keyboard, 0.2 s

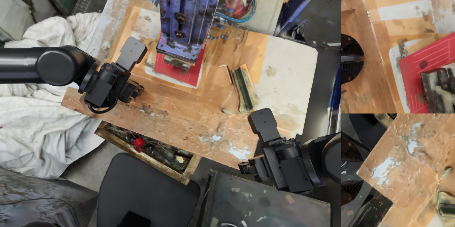R 236 697 -12, 0 100 -1, 96 1 29, 32. L -105 729 231, 19 94 28, 83 0 -56, 8. Camera 760, 1 98 20, 100 -1 0

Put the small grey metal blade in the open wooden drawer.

L> d9 s29 e3 x8
